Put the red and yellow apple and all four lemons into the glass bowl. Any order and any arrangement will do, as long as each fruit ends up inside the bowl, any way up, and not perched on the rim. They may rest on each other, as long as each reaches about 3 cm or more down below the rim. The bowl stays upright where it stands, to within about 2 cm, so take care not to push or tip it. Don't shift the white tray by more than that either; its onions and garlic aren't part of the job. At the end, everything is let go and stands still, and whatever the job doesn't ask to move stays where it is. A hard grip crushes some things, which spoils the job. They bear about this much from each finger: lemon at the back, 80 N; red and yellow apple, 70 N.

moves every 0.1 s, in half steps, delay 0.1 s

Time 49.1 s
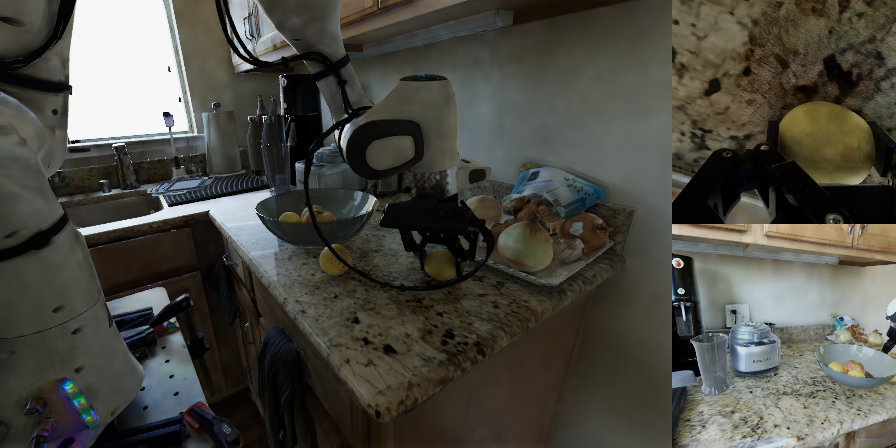C521 R550581387518598513417508555064e458440353

R456380514497498504490
R430366523495496505490
R407366528494496507490
R393386523494496507490
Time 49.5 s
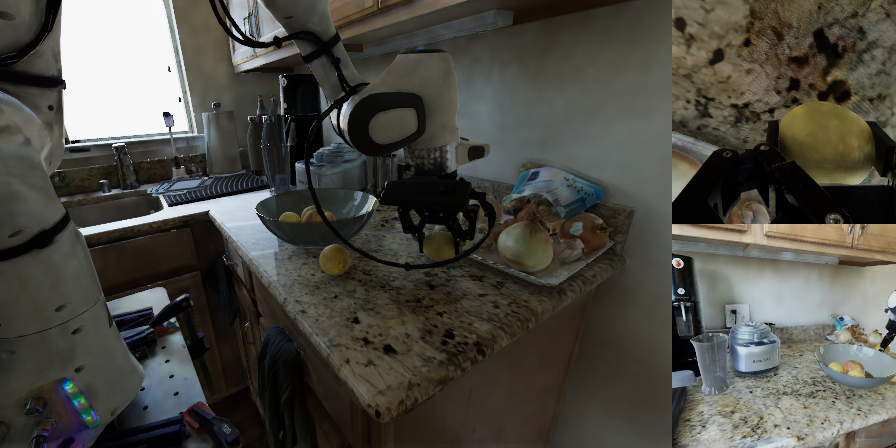C521 R549570391517598513415508553064e453436352

R389408516494498507490
R412436500495500505490
R437458487495502505490
R457472479495504503490
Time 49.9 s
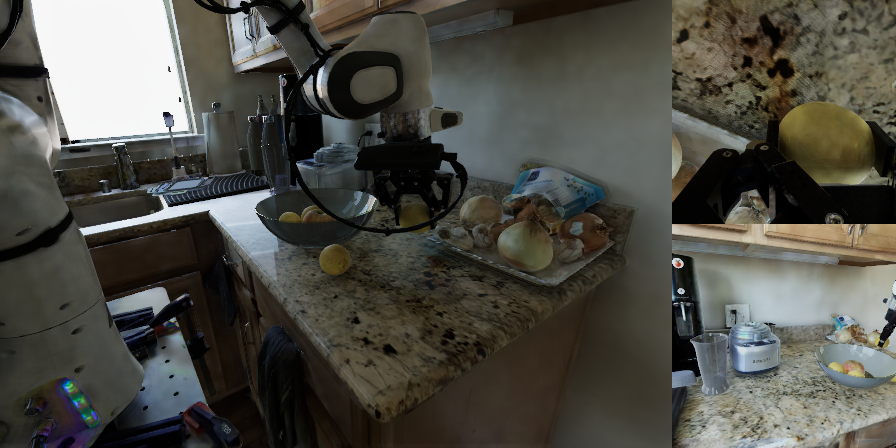C521 R539560397514598512414506550064e442431348

R470478478495504503490
R473478480496504501490
R475476483
R478476487
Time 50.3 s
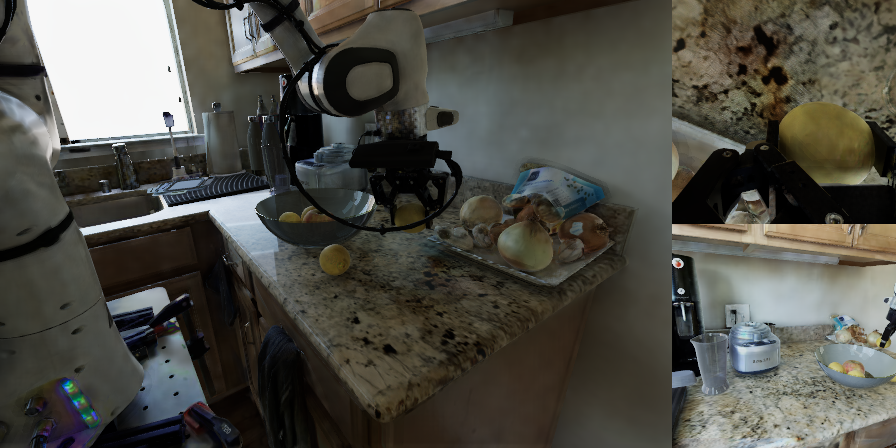C521 R537560395513599511414506550064e440430347

R483478494
R488484498
R496492499
hold
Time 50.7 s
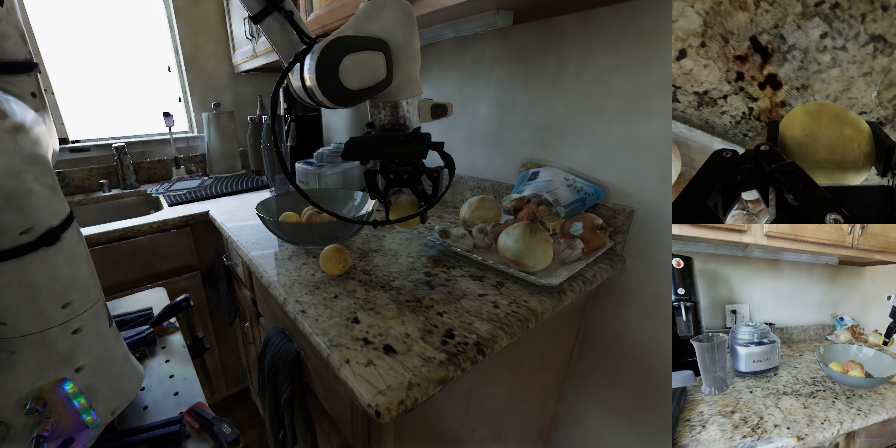C521 R534556394514599510414507551064e437428345

R504504501
R506506501
R505506503
R505506503
R505506503
R505506503
R505504503
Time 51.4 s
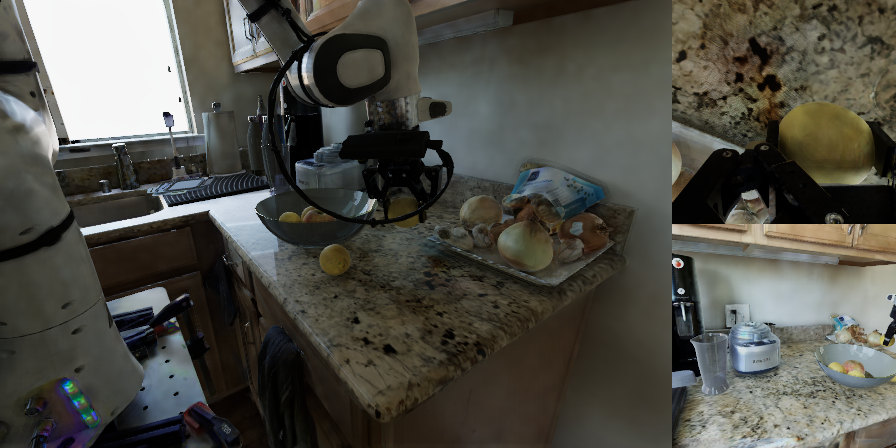C521 R533556394513599510414507551064e436428345

R505504503
R507500504
R507500504
R507498504
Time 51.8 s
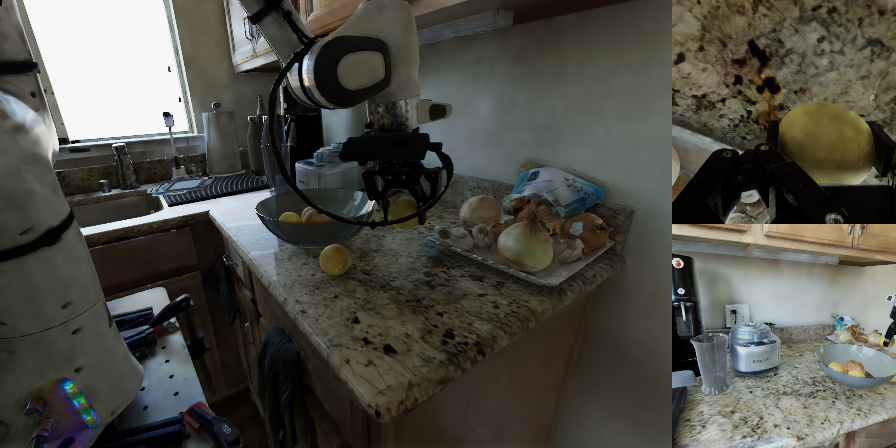C521 R533557394513599510414506551064e437428345

R505498503
hold
hold
hold
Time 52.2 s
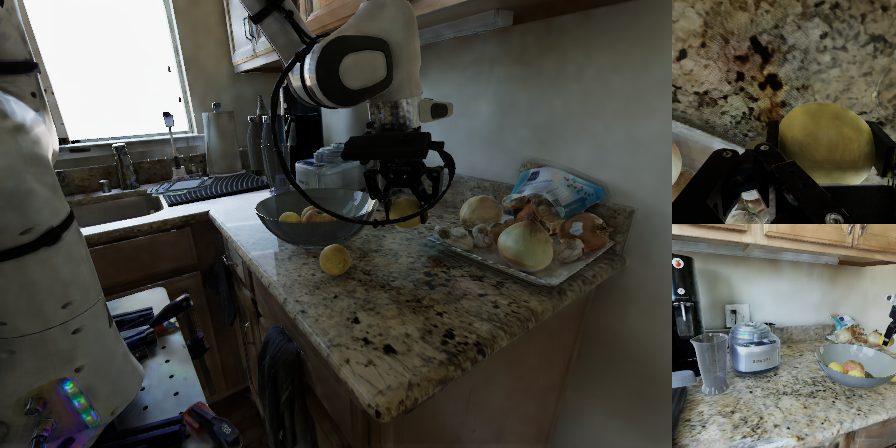C521 R534557394513599510414507551064e437428345

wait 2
R488480520502510502490
R475460542502518502490
R463450560503526505490
R452444568503530505490
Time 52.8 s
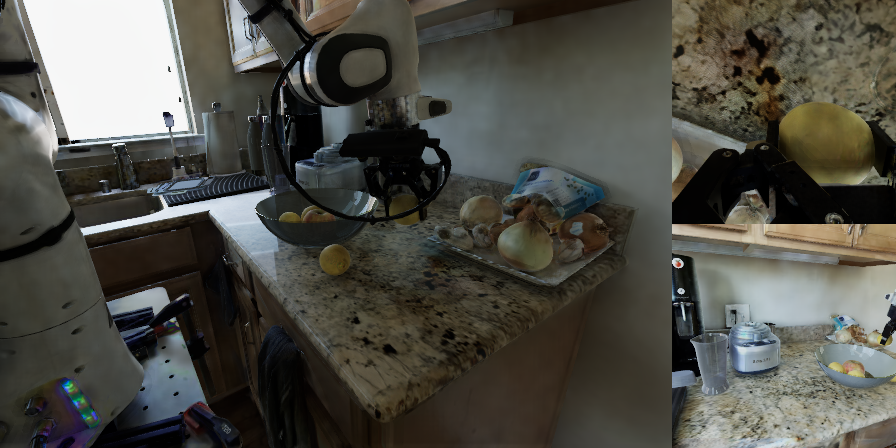C521 R534555398514599510417506555064e437428345

R445450568503534507490
R442460564503536507490
R443476562502536509490
R445490560502538509490
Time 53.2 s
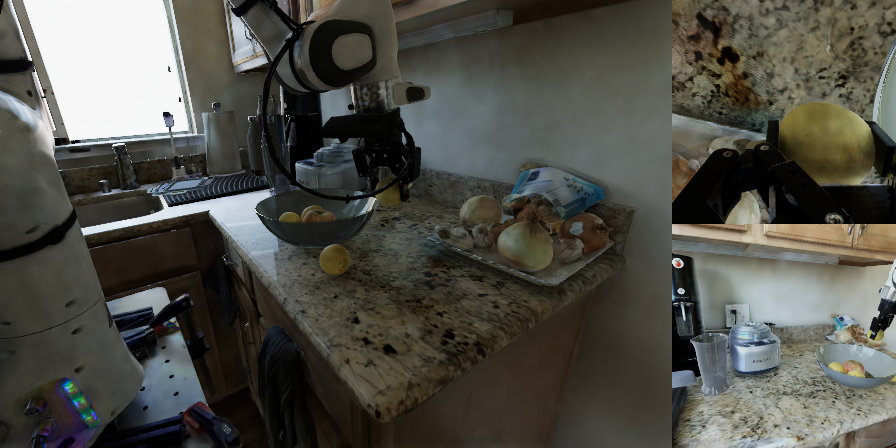C521 R527549410514598510427504568064e433427346

R447502561500538508490
R449510561500540508490
R453522562500540508490
R455530562500540508490
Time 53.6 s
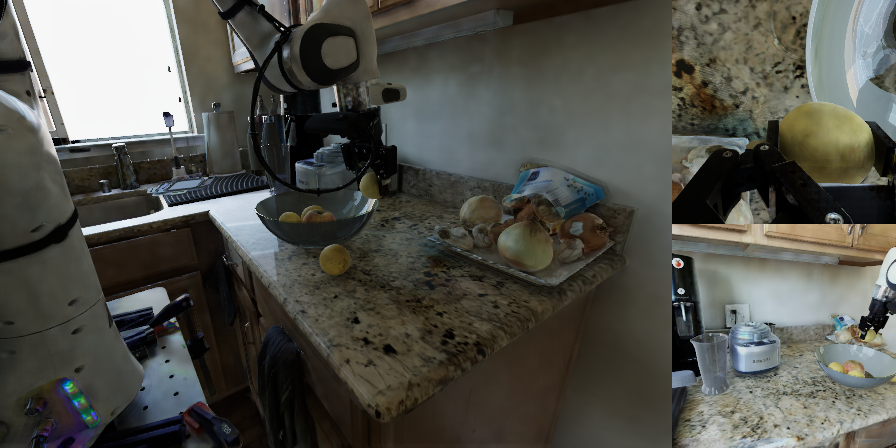C521 R520549421514599510441500580064e432428348

R459540561500540508490
R463544562500538508490
R467550563503538507490
R471554561503536505490
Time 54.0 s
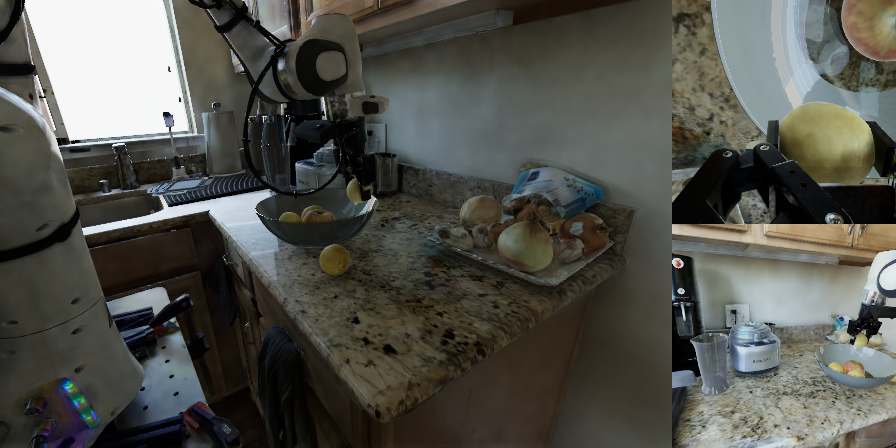C521 R513555430512599508457497590064e435429353

R474560560503534505490
R474562556501532504490
R481568543501526504490
R489572533502520502490
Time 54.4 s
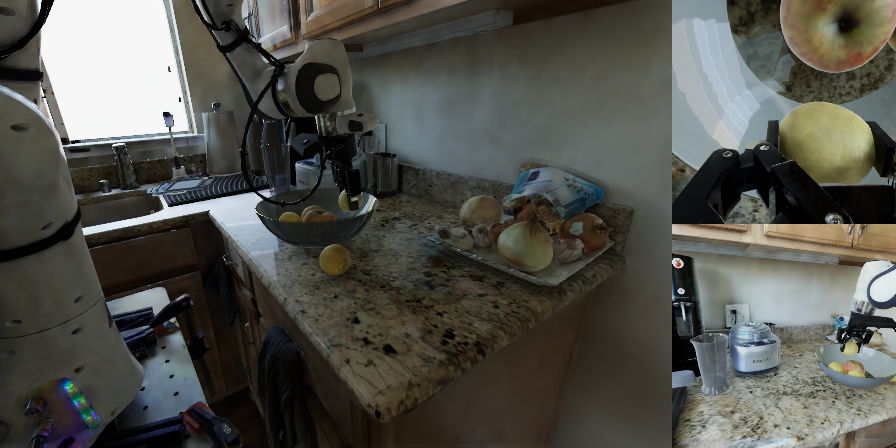C521 R508563439511599508472495596064e438433359

R496558518500512500490
R502542509500508500490
R505520503500504500514
R506506501500504500513
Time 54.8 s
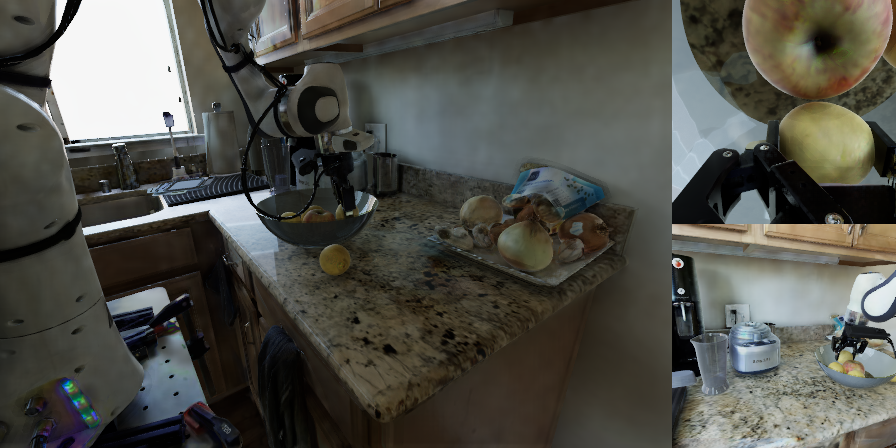C521 R506572442510599508478495597064e442436365

R504498499500504500513
R503496496500504500507
R501498494
R499500494
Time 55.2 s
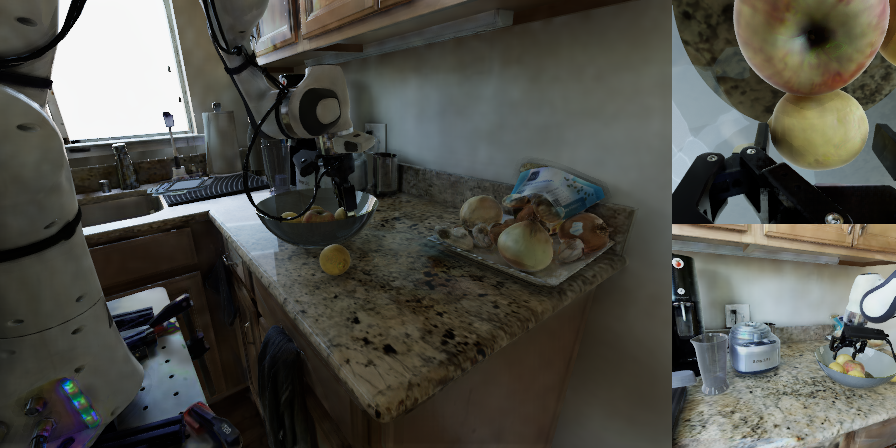C521 R507573443511599508478494597077e442437365

R499500494
R499500496
R497500495
R496500497
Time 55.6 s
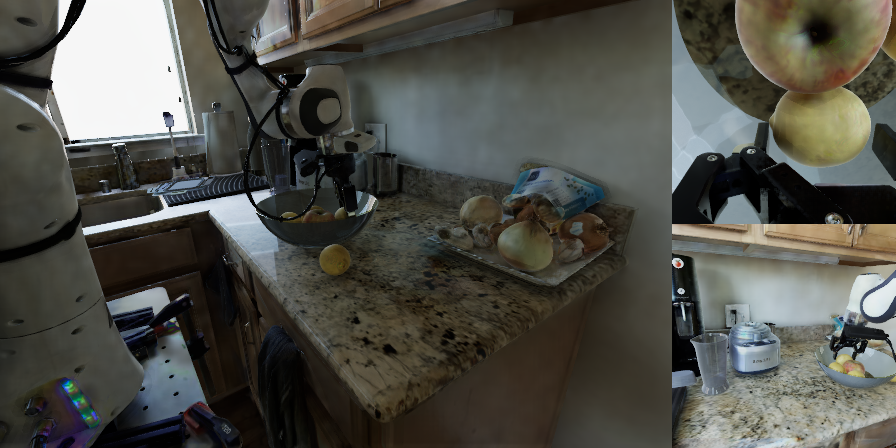C521 R507573443511599508479494598077e442436365

R496500497
R495476495
R497454495
R494422480500490500511
R491396465502482498511
R487386444505470497509
R481388423507464497500
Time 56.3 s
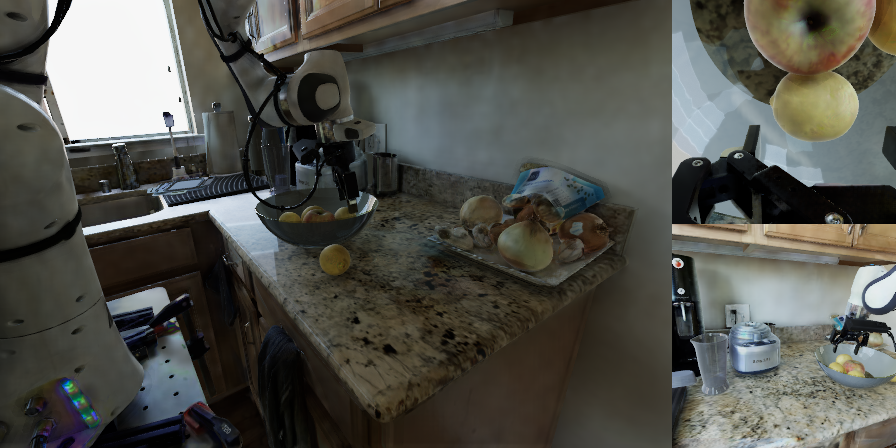C521 R508564442512599509475494597088e439433361

R475402413507464497500
R471416412507468497500
R473446433504478499500
R477470454502486500500
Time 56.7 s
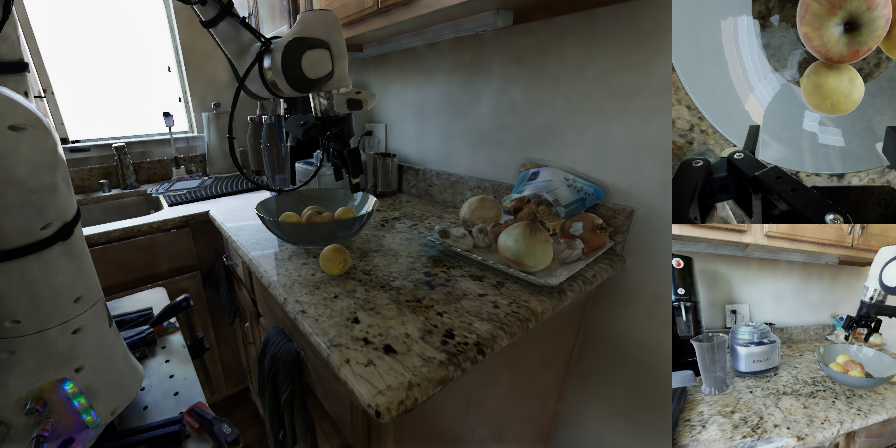C521 R507550433513598514461492592088e430427350

R483488474502490502500
R487498485502494502500
R492500488
R494498491
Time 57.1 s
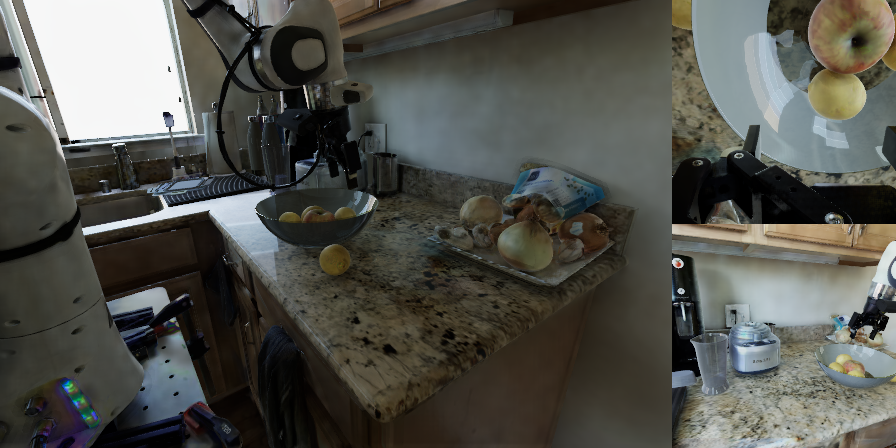C521 R505548430512598515458492590088e426426345

R496496491
R497494495
R496496497
R496498499
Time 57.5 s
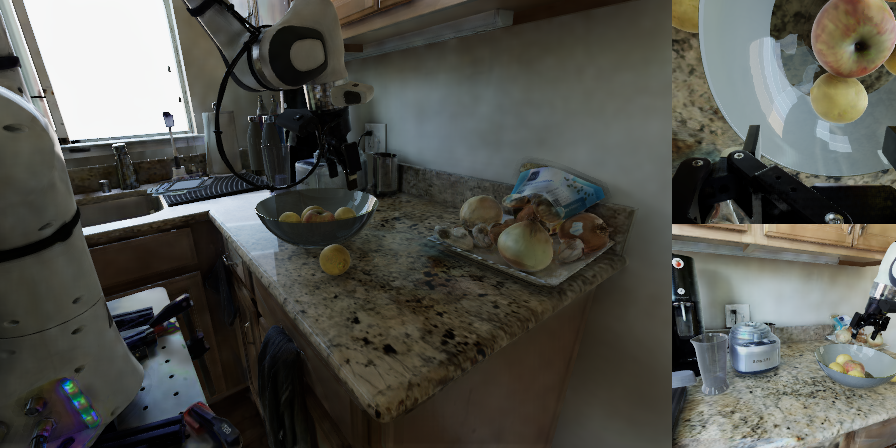C521 R505547428512598516456491590088e426426345

hold
hold
hold
hold
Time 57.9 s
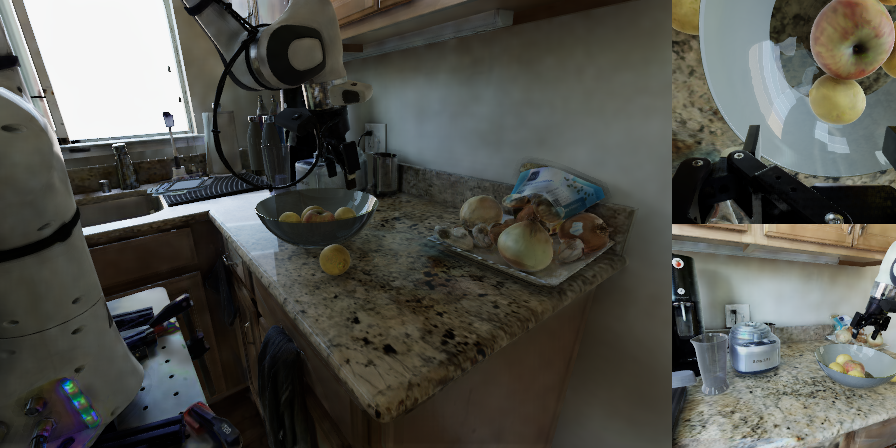C521 R504547428512598516456491589088e425426344

hold
Re502500502
R502502498498498500500e502500500
R504502493498494500500e502500500
R505504485498490502500e502500498
R509506477498486502500e503500496
R510506469498482502500e502500492
R510508463498478502500e500498490
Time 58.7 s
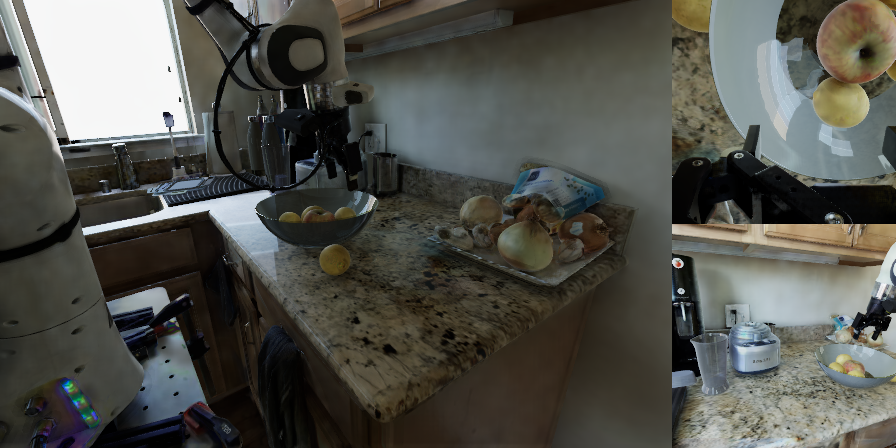C521 R505548427511598516452491587088e426426344

R508508461499476504500e498498487
R504506458499472504500e497498485
R503506456499470504500e495498483
R501506453502468502500e494496480
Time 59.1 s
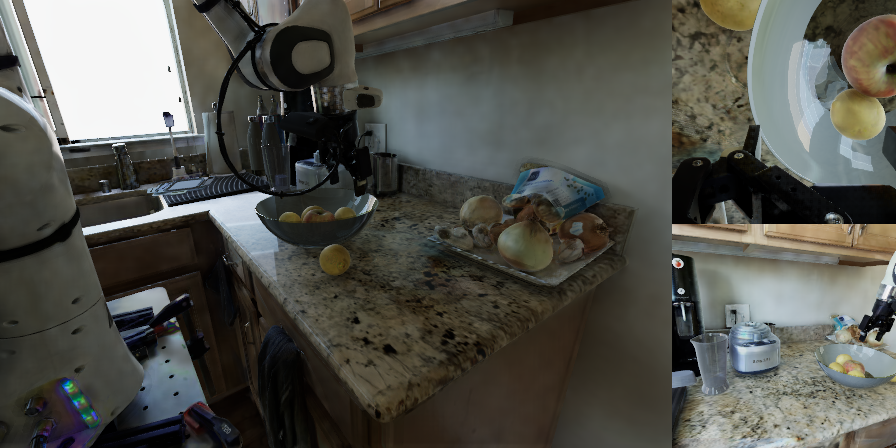C521 R507549421507598516441491581088e426425343

R497506453502464502500e494496478
R495506452504462503500e494496478
R493506452505460503500e493496476
R493506452508460502500e493496476
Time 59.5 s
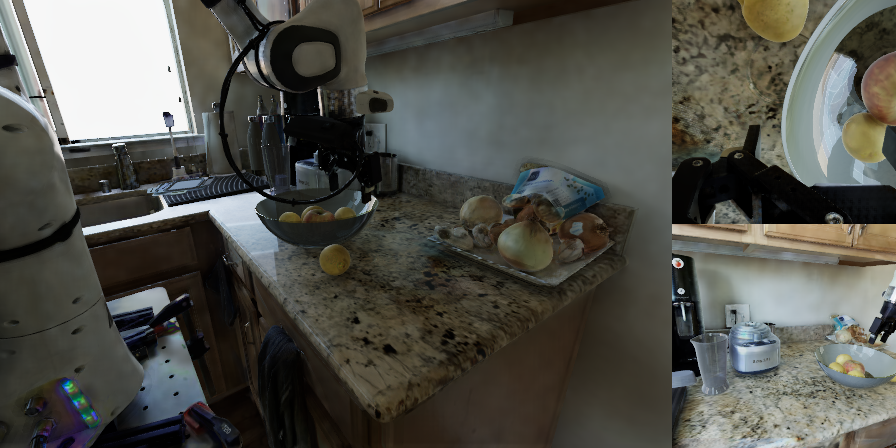C521 R508551413503598518428490569088e426425341

R493506452508458502500e493496474
R492506451508458500500e493496474
R489506453510458500500e493498474
R489506455513458498500e493498474
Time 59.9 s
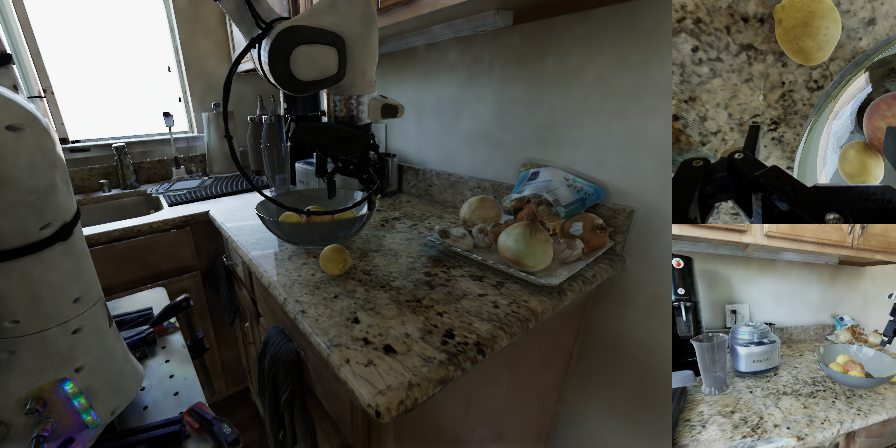C521 R508553405498598521416487552088e426425338

R488506457515458499500e495498473
R488506459515458497500e495498473
R485506462517458495500e495498473
R484506466517458495500e495498473
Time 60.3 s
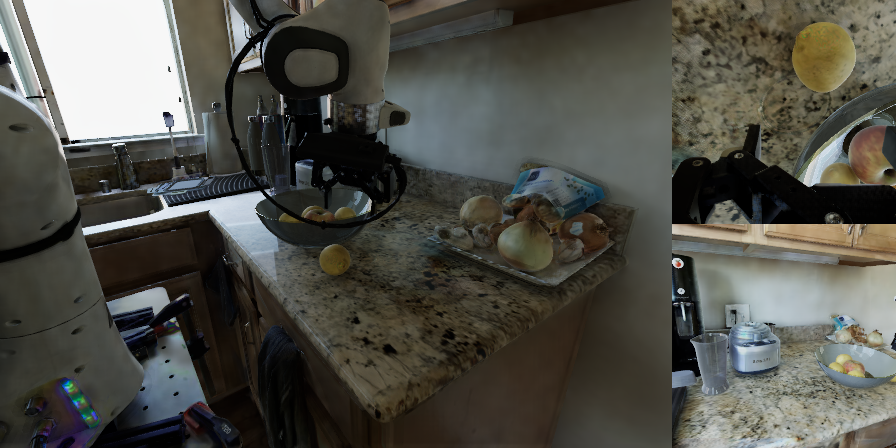C521 R507554398493596527406484532088e425425335

R484504468518460493500e495498473
R486504471518462493500e495498473
R487502475518464491500e495500474
R486502477518466491500e495500474
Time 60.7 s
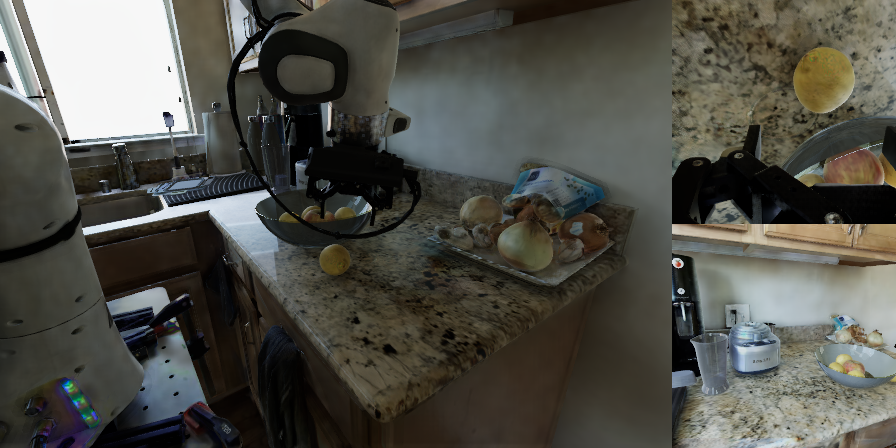C521 R505556392489594533402485511088e425424332

R486502479518468491500e495500476
R488502481518472491500e495500476
R489502483516474491500e497500477
R491500486516476491500e496500479
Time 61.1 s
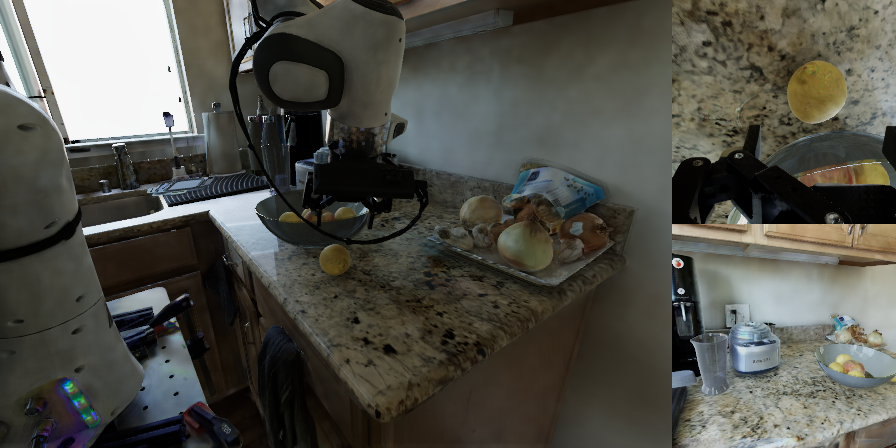C521 R504557388487591539401489493088e425424330

R490500490514480491500e496500481
R491500492512482492500e495500483
R493500493510486492500e497500483
R495498495509490494500e497500485
